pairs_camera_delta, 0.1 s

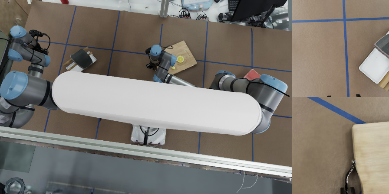R 66 -245 1672, -1 25 97, 93 -34 10, 13. L -742 -305 1459, -1 23 97, 99 16 -3, 46. Camera 1581, 1 -25 -97

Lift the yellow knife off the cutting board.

R: position x=+0 y=-4 z=-14 rotation rx=+0.0 ry=+0.1 rz=+0.1 grip=+1 | L: grip=+1
